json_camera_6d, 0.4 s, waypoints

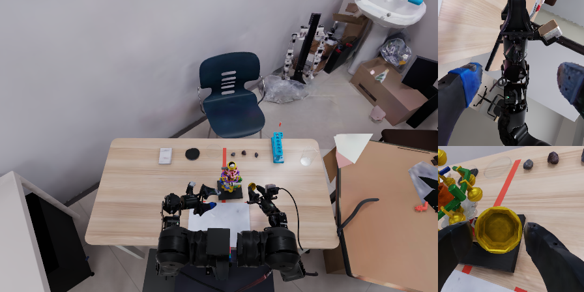R 161 193 1198, -42 -59 69, 86 -3 50, 38. L -9 223 1078, 89 -1 46, 27 -80 -54, 64. Camera 1249, -2 -53 -85
{"right": {"position": [0.161, 0.193, 1.198], "rotation": [0.274, -0.810, -0.518, 0.863, -0.031, 0.504], "gripper": 0.038}, "left": {"position": [-0.009, 0.223, 1.078], "rotation": [-0.370, -0.604, 0.706, 0.268, -0.797, -0.541], "gripper": 0.064}}

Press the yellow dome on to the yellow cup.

{"right": {"position": [0.105, 0.211, 1.146], "rotation": [0.452, -0.633, -0.628, 0.718, -0.160, 0.678], "gripper": 0.000}, "left": {"position": [0.008, 0.222, 1.084], "rotation": [-0.371, -0.592, 0.715, 0.258, -0.806, -0.533], "gripper": 0.063}}
